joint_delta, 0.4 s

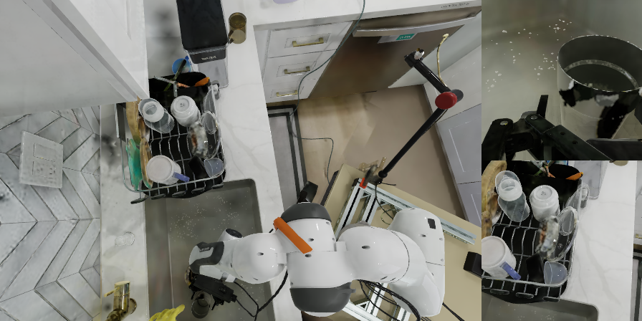R joints 17 54 19 -108 104 135 14, 425 499 41, -5 91 -41, 100 6 0, 87. Camera 459 101 1070, 10 -19 -98, -89 -47 0

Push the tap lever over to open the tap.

R447403486402462475518501
